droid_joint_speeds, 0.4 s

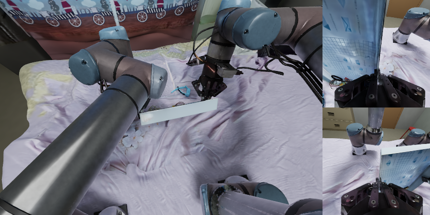R joints 80 -89 99 -70 -83 -4, 371 -180 285, -46 20 -86, 17 98 13, 4. L joints 56 -80 99 -86 -108 -38, 392 78 232, -46 -5 -88, -14 99 2, 4. Camera 162 36 785, 40 -9 -91, -21 -98 0

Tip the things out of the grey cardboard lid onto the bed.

[0.04, 0.24, -0.28, 0.25, -0.03, 0.03, 1.00, 0.08, 0.19, -0.24, 0.28, -0.08, 0.11, 1.00]
